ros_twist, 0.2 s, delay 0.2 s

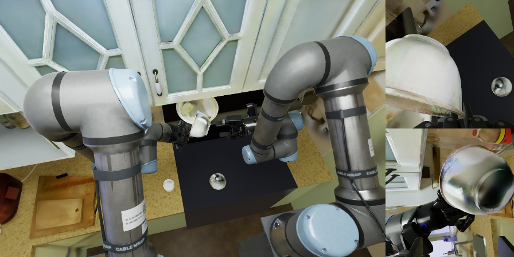R 447 -174 790, 23 93 -27, -7 -26 -96, 87. L 495 -64 695, 21 -65 -73, -81 30 -50, 11. Camera -2 26 1561, 52 -11 -85, -20 -98 0

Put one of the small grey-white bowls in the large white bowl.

right_twist: {linear: {x: 0.000, y: 0.000, z: 0.000}, angular: {x: 0.00, y: 0.00, z: 0.00}}
right_gripper: {position: 0.087}
left_twist: {linear: {x: 0.241, y: -0.026, z: -0.035}, angular: {x: 0.99, y: -1.18, z: -0.53}}
left_gripper: {position: 0.000}
